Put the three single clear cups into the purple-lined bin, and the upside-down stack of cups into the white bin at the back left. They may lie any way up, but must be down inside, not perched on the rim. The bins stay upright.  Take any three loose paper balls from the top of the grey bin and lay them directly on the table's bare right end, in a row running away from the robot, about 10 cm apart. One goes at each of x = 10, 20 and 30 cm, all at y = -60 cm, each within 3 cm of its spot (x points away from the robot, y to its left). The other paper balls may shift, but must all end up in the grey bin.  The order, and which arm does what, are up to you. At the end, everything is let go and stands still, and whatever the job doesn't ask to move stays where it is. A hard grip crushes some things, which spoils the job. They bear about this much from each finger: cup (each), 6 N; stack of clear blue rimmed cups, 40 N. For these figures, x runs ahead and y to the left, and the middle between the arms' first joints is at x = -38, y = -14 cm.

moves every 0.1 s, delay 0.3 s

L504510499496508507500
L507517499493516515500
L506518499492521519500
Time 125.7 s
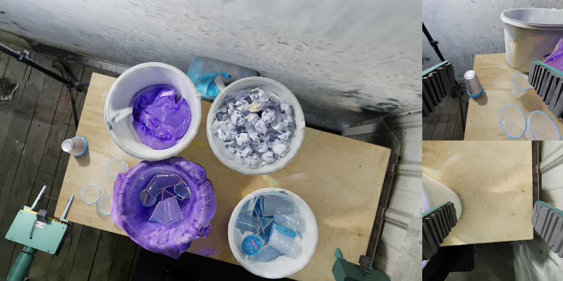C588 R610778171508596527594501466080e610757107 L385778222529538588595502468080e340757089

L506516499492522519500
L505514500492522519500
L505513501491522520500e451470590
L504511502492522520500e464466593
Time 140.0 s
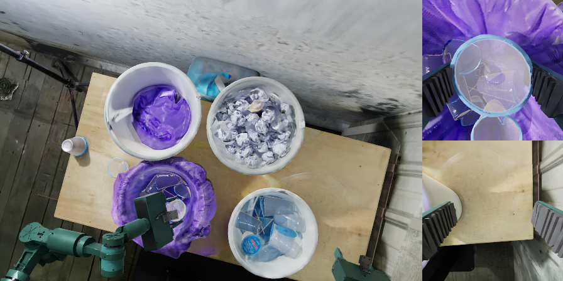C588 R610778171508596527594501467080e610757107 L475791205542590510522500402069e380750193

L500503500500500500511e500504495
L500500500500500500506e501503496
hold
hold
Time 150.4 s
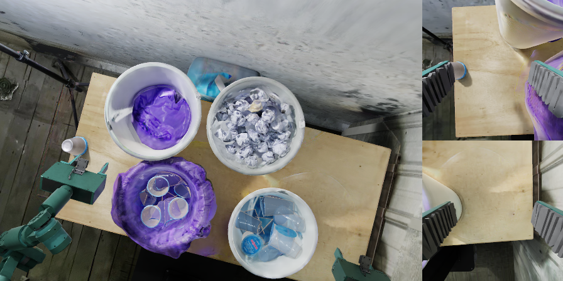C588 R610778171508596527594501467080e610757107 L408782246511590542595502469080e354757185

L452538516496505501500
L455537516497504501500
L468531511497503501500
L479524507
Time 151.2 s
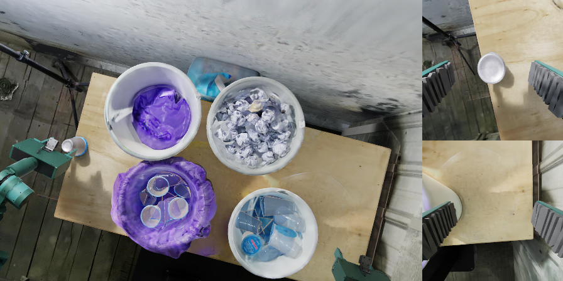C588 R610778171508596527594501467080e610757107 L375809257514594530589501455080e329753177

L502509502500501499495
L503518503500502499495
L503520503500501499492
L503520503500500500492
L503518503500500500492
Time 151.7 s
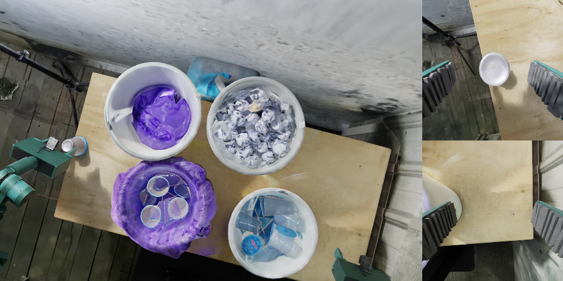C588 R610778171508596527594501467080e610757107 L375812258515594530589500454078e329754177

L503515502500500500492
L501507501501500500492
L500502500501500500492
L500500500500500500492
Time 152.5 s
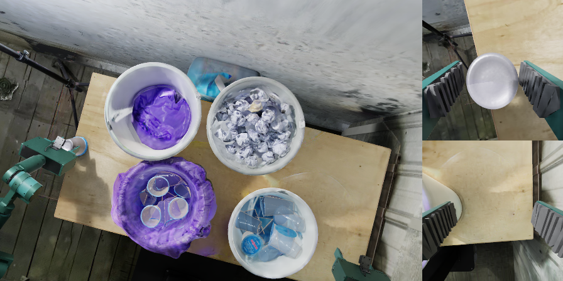C588 R610778171508596527594501467080e610757107 L376821259516594530589500454057e331756175

L500500500500500500492
L500500500500500500495
L500500500500500500495
L500488500500500500506
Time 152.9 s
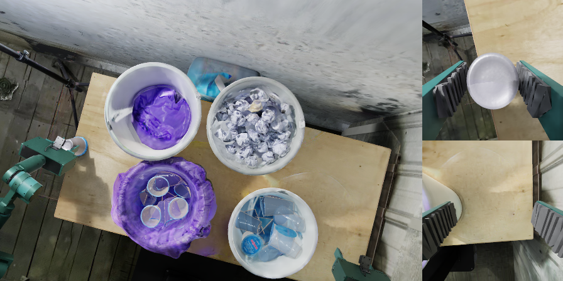C588 R610778171508596527594501467080e610757107 L376821259516594530589500454050e331756175

L500477500
L500473501
L499474501
L500485501
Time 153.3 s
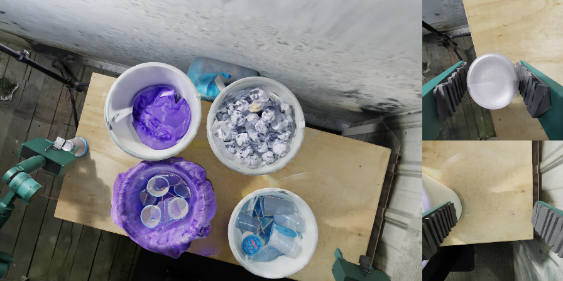C588 R610778171508596527594501467080e610757107 L377820259516594530588500453050e331756175

L500496500
hold
hold
L500487500
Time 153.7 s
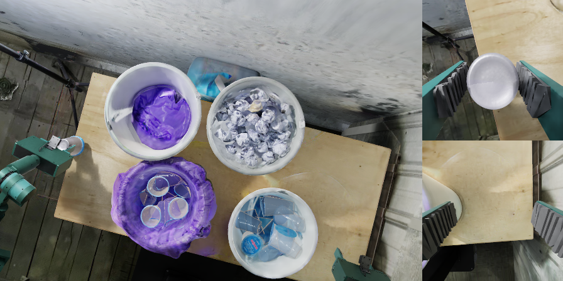C588 R610778171508596527594501467080e610757107 L377810259516594531588500453050e330753178

L501474501
L503457502
L505445502
L510439503
L514439504
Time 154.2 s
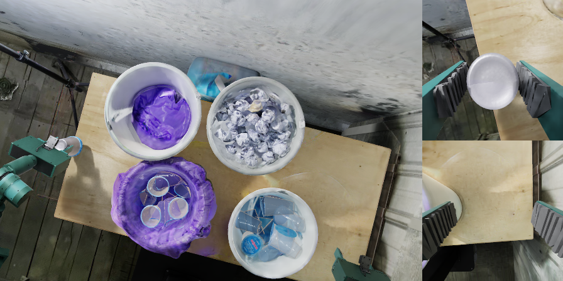C588 R610778171508596527594501467080e610757107 L377803259516594530588500453050e330751181

L521440506502501499500
L527442507504502499500
L535448508503502499500
L541453509
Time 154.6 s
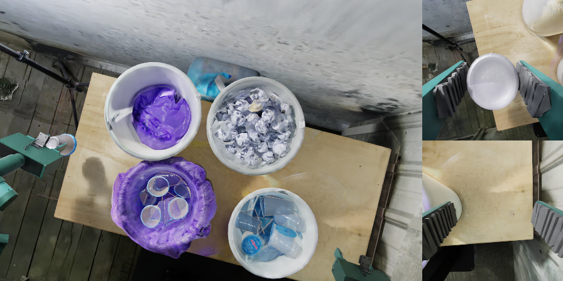C588 R610778171508596527594501467080e610757107 L382778260516594530589500454050e335744192

L549460510
L554467511
L559477511500502500500
L561484511
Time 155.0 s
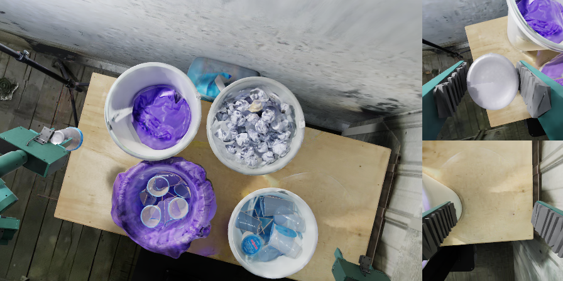C588 R610778171508596527594501467080e610757107 L397757264517593533588501452050e349735205

L562492512
L562498513
L560510513500501499500
L558518513
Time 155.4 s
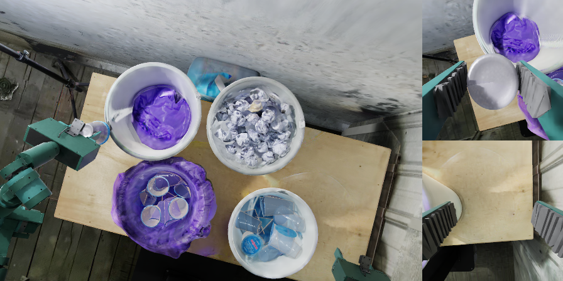C588 R610778171508596527594501467080e610757107 L421749268518593532587500451050e369727212

L550532513499501500500e540498491
L544541513e537500489
L533550510498501501500
L525555510
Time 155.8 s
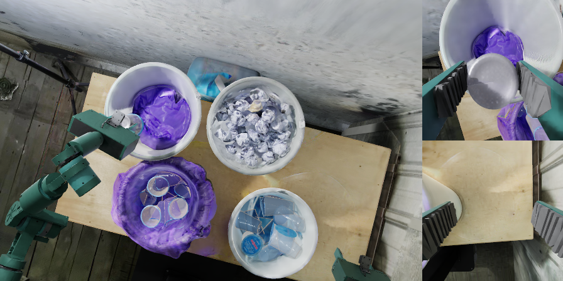C588 R610778171508596527594501467080e610757107 L445756274518593531587499451050e387722212

L516549507
L510541505
L505530504
L503521502
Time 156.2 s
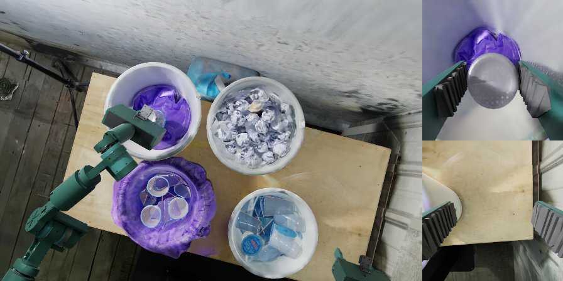C588 R610778171508596527594501467080e610757107 L458776279518594529587499450050e398722208

L502511501500500501529
L501503500500500501529
L501500500500501500521
L500500500500501500509
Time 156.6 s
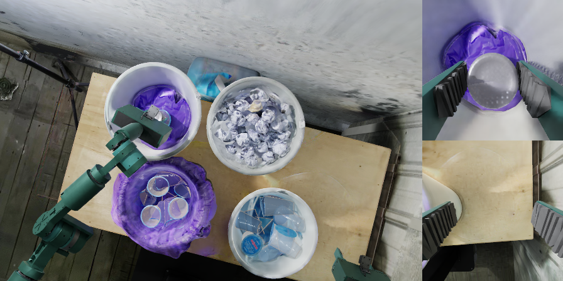C588 R610778171508596527594501467080e610757107 L460788281518594529587499450054e402724205

hold
hold
hold
hold
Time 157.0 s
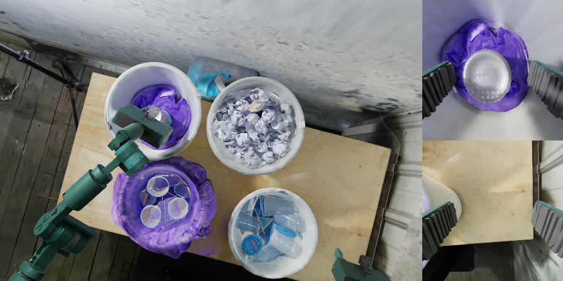C588 R610778171508596527594501467080e610757107 L460788280517594529586500449079e402724205

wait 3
L497486495
L494472491
L484463476
L475458464
L468465455
L467470452
L472481461
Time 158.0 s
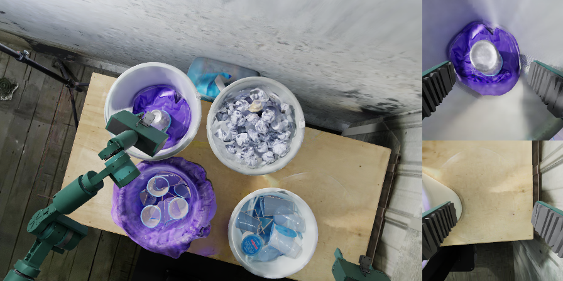C588 R610778171508596527594501467080e610757107 L457775273518594529586500448079e396727206

L479488471
L490495485
L497499496e503504497
hold
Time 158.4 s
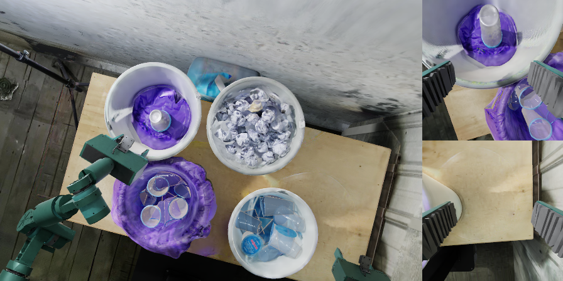C588 R610778171508596527594501467080e610757107 L445764256518594530586500448079e386735205

hold
hold
hold
R495491508501499500474
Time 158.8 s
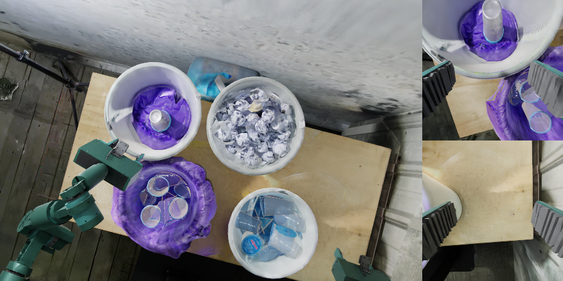C588 R610778171508596527594501467080e610757107 L443762254517594530586500449079e385737204

R491482517501498500474
R477480532503496500482
R465482542505494500493
R458486547506492500500
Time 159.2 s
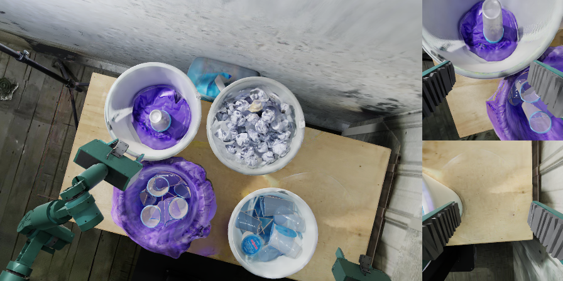C588 R610776172508596527594501467072e610757108 L443762254517594530586500449079e385737204

R456489549506491499500
R454492548506490499500
R454494547507490500500
R453496547507490500500
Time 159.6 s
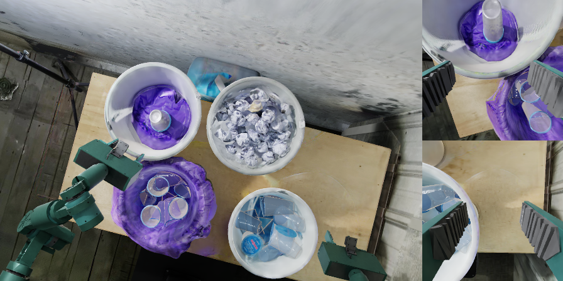C588 R595769191506594535597502477055e602751122 L443763254517594530586500449079e385737204

R453497547507489500500e477490517
R453497547507489500500e478489516
R454497547507489499500
R452498547508489499500
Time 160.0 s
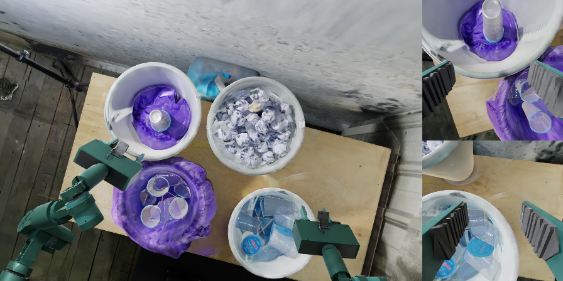C588 R576767211501590544600503491054e590748131 L443763254517594530586500449079e385737204

R452499547507490500500
R453500546506491500500
R453499546506491500500
R454502545505492500500
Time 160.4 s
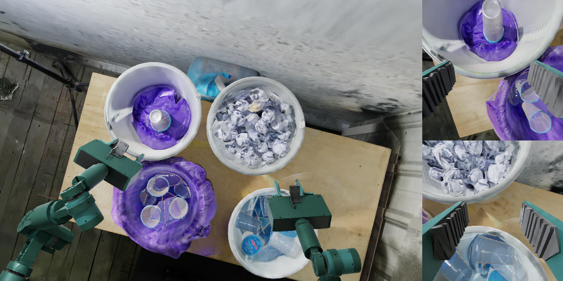C588 R557766231494585553600503507054e580742138 L443763254517594530586500449079e385737204

R456503544505494500500
R467506534503496500500
R477508524
R489505511
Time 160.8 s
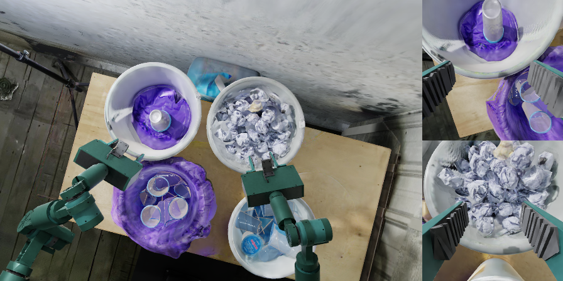C588 R538768250487580558598502519054e569734145 L443763254517594530586500449079e385737204

R496500503
hold
hold
hold
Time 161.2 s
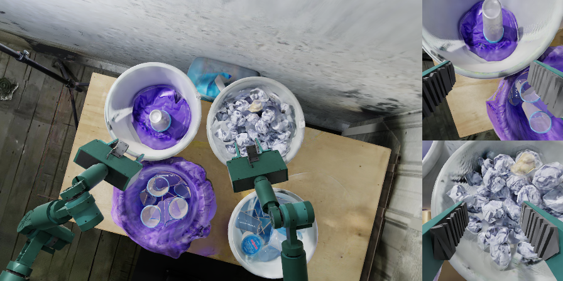C588 R530771259486579559598501522054e562726149 L443763254517594530586500449079e385737204

hold
R499512504501500499500
R498524509
R497528510
R497526510
R497522508
R498518507
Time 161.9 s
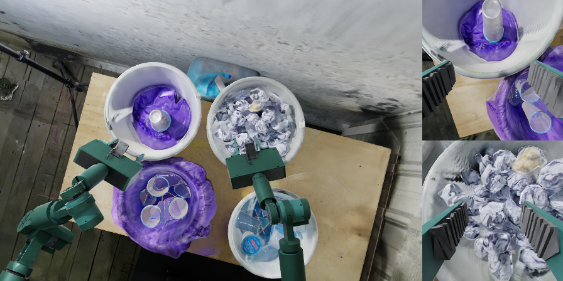C588 R530775261487579560598500522054e561725149 L443763254517594530586500449079e385737204

R499509504500499500460
R499501501500499500460
R500500500500500500460
R500500500500500500466
